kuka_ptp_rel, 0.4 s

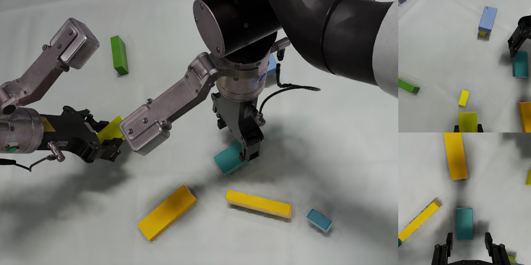R joints 88 28 -115 -86 25 12 57, 376 -57 60, -16 22 -96, 81 59 0, 51. L joints -92 54 122 -116 -98 34 20, 372 134 69, 28 -30 -91, -72 -70 1, 29. Camera 154 -199 710, 32 27 -91, 10 -96 -25

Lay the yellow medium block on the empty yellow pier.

R: GRIP(51.2)
L: PTP_REL {A1 -3.93, A2 -6.39, A3 2.13, A4 8.11, A5 16.95, A6 0.16, A7 -23.53}
L: GRIP(18.0)
